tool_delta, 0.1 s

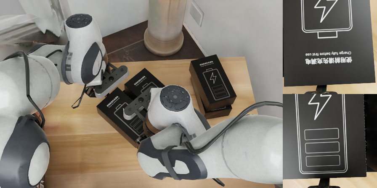R 26 1048 407, -13 98 13, 71 0 70, 0. L -117 1048 552, 11 99 -11, -72 0 -70, 0. Camera 1166, 0 88 47, 100 0 0

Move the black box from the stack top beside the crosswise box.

R525516502497504504499 L517479515496503505501
